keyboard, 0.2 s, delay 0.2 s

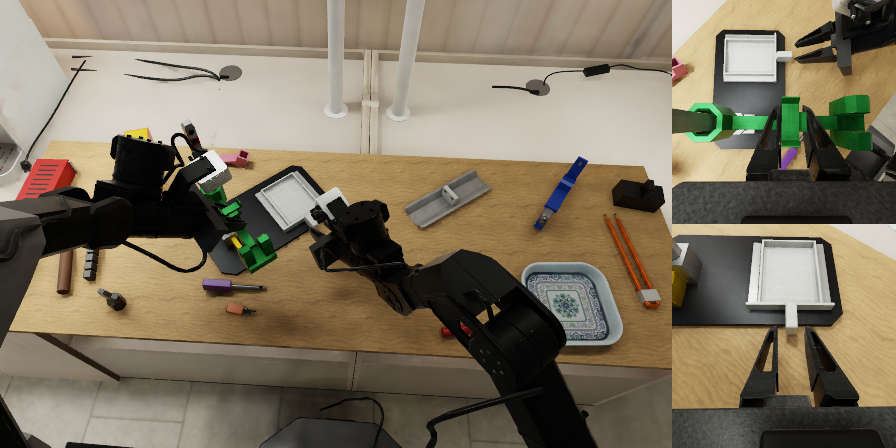R -28 697 427, -52 50 69, 80 0 60, 22. L -151 580 372, 58 71 41, 59 -2 -80, 18. Camera 774, 0 85 53, 100 0 0

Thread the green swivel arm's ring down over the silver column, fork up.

L> f6 x14
